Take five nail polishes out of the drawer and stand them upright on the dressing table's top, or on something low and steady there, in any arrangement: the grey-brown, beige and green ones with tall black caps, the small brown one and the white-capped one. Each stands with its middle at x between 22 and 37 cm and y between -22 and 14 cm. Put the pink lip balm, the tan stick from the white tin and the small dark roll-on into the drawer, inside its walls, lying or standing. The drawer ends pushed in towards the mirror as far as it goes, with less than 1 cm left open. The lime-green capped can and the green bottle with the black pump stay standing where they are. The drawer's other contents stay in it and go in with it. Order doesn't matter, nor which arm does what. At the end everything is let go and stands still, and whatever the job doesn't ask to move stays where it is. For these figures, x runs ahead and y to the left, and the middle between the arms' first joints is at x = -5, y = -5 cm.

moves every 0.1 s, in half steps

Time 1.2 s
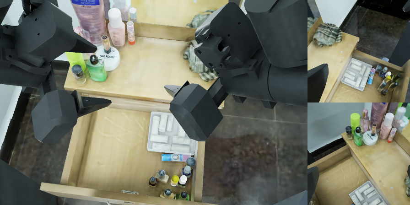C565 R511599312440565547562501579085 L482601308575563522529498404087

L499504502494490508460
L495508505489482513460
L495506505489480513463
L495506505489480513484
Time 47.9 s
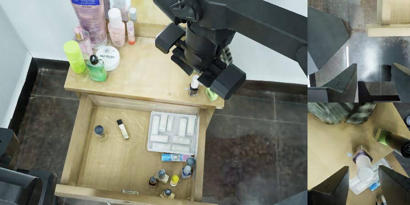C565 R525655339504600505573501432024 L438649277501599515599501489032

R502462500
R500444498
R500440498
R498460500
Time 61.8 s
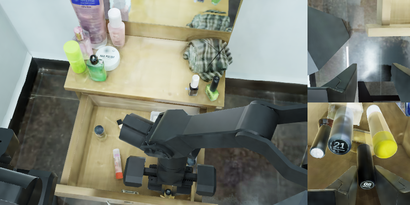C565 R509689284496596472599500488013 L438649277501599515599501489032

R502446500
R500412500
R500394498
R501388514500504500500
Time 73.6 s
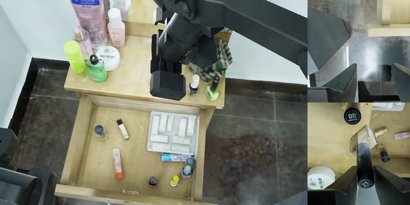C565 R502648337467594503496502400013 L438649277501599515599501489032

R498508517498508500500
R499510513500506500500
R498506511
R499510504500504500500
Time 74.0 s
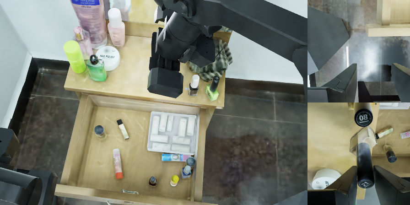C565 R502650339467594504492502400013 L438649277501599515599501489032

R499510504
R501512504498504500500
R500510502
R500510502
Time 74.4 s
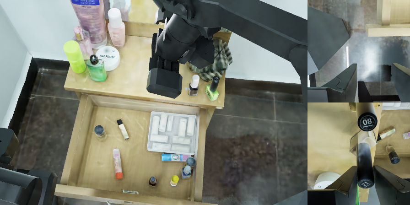C565 R502652340467594504490501400013 L438649277501599515599501489032

R500510500500504500500
R500510502
R500510502
R499504502
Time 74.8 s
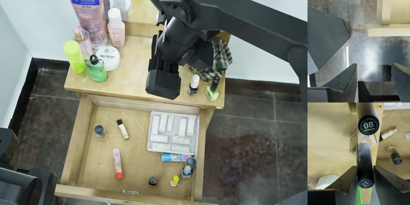C565 R502654340467594505488501401013 L438649277501599515599501489032

R500506500
R500508500
R500508500
R500510500
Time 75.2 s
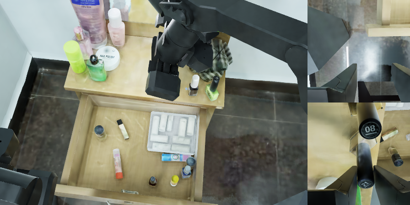C565 R502655341467594505488501401013 L438649277501599515599501489032

R500510500
R500506500
hold
hold
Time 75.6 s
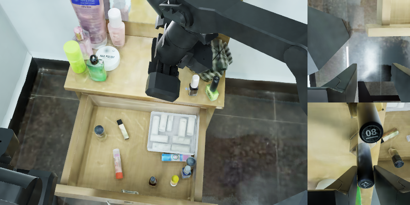C565 R502656341467594505488501401013 L438649277501599515599501489032

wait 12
R500500498498502500514
R500498500500500500510
R500472500500500500506
R500444500
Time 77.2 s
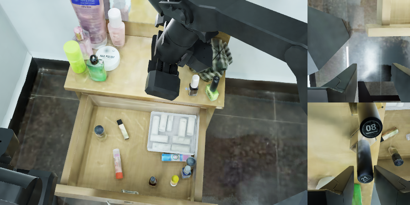C565 R502653341467594505488501401020 L438649277501599515599501489032

R501422487500498500500
R502416475500496500500
R501430452502488500500
R501446434502480500500
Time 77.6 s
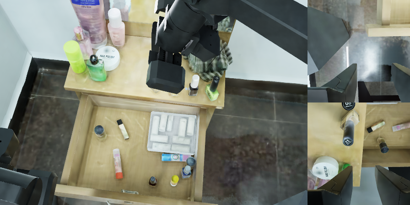C565 R502638334467594503494501400021 L438649277501599515599501489032

R502472456500486500500
R501492485
hold
hold
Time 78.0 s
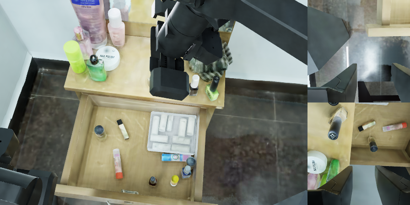C565 R502636331467594502498501400021 L438649277501599515599501489032

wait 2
R497506495500496500500
R488526484502488500500
R478554468501478498500
R472580451503468497500
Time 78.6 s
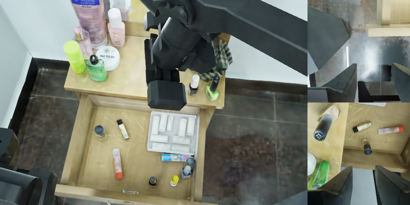C565 R499643327468595499508502400021 L438649277501599515599501489032

R472598435503460497500
R477610419503454497500
R486612409503450497500
R497614402503450497500
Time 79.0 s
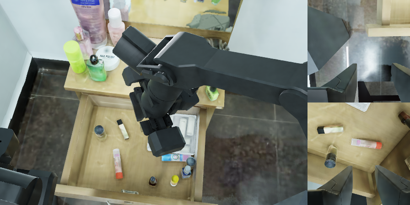C565 R496665310471595491540503408021 L438649277501599515599501489032

R510608403503452497500
R519592409502456500500
R524574420502464500500
R524556439502472500500
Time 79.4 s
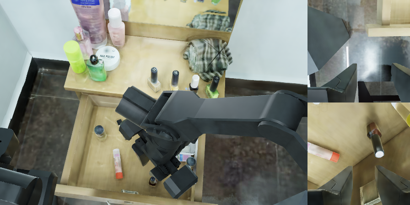C565 R500682293475596484564504424021 L438649277501599515599501489032

R518534463502484500500
R507512486500494500500
hold
hold
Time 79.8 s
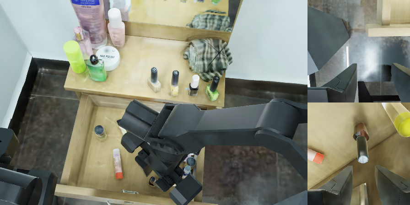C565 R501685290476596483568504427021 L438649277501599515599501489032

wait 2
R499516502
R499544502
R500552502
R500528500
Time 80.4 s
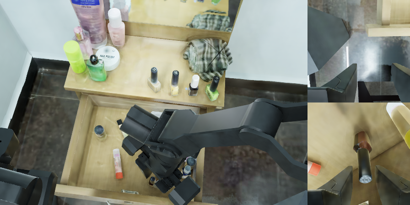C565 R501692291476596483568504427021 L438649277501599515599501489032

R500506500
R500500500
hold
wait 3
R502500500500500500486
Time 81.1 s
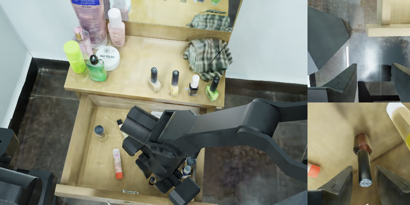C565 R501692291476596483568504427017 L438649277501599515599501489032

R502500500500498500486
R502502500500500500495
R499500502
hold
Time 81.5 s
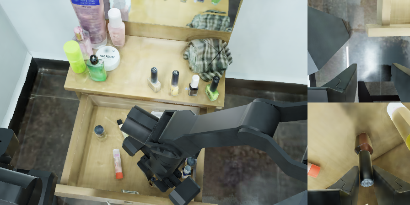C565 R501692291476596483568504427010 L438649277501599515599501489032

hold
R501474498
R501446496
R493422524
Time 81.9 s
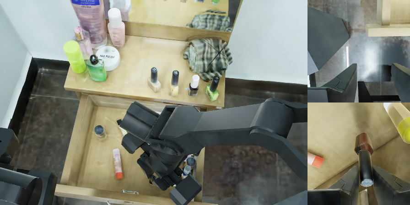C565 R501685291476596483568504427010 L438649277501599515599501489032

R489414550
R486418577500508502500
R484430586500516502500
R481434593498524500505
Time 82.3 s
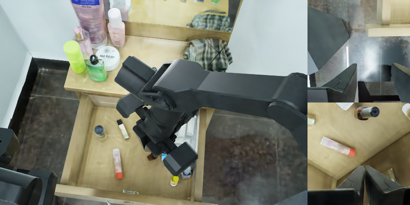C565 R498670306474595484563504422001 L438649277501599515599501489032

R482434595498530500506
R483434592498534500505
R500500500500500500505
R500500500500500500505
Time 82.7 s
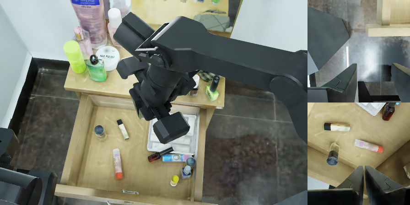C565 R495663316472595487553504415002 L438649277501599515599501489032

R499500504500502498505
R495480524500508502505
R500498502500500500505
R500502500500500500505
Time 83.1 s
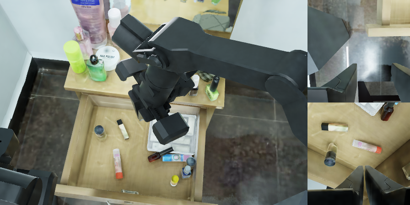C565 R495662317472595487551503414002 L438649277501599515599501489032

R500498502500502500505
R500500500500500500505
R500498500500500500505
R509492496500500500505 L505500503500502500490
R517486494502500500505 L512500505500504500490
R523482492501500498505 L514500507500506500500
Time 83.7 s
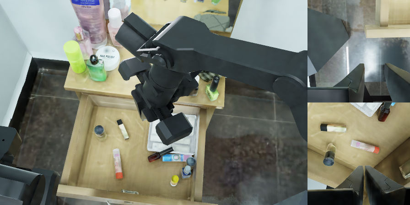C565 R497660316472595487551503414002 L439649277501599515599501487022

R522482491501500498505 L516502506500508500500
R523482492500500498505 L514502507500508500500
R523482492500500498505 L514500507500508502500
R522482491501500498505 L514500507500506502500
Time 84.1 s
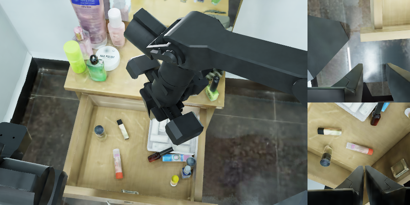C565 R502656315473596488551503414002 L442649279501599515598501482022

R517486492501500498505 L512500505
R519488493500498498505 L512500505500506500500
R523488494500500498505 L514500509500510500500
R528486495501500498505 L516500508500512502500
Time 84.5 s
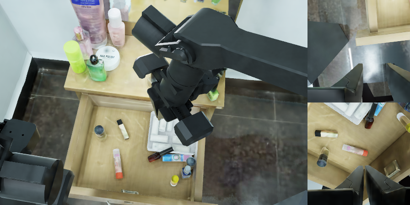C565 R506653314475596488551503414002 L445649280502599515597502477022

R528486495501500498505 L518500508502510501500
R526486496501500498505 L518500508502508501500
R528486495501500498505 L519500510500510500500
R528486495501500498505 L517502510500510500500
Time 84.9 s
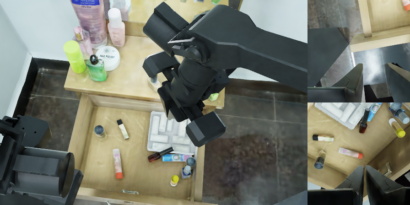C565 R511650313476596490551504414002 L448649282502599516596503471022

R525488494499500496505 L516500508500510502500
R526488496499500496505 L516500506500510502500
R526488496501500498505 L516500506500510502500
R528488497501500498505 L516500508500510502500
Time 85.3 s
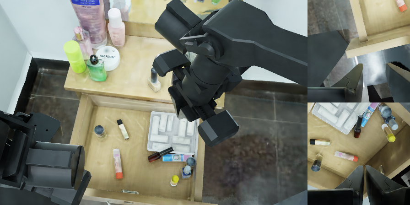C565 R516647312478597490551503414002 L451649284502599515594504465022

R528490497501500498505 L516500508500510500500
R528488495501500498505 L516500508500512500500
R526488496501500498505 L516500508500510502500
R528488495501500498505 L516500508500510502500
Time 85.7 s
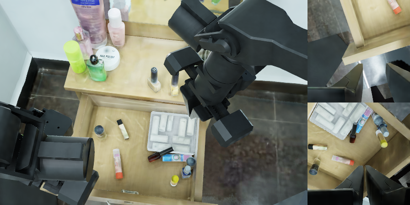C565 R521645311479597491552503414002 L455649286502599515591505458022

R526488496501498498505 L516502506500510500500
R528490497501500498505 L514502507500510502500
R528490497500500498505 L514500507500510502500
R528490497499500496505 L514500509500510502500
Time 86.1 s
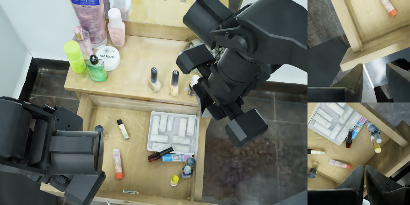C565 R527642311481598491552503414002 L458650287502599515588505452022

R528490497501500496505 L514500507500510502500
R530490497501500498505 L514502507500510502500
R530490497501500498505 L516500506500510500500
R528490497501500498505 L516500508500510502500
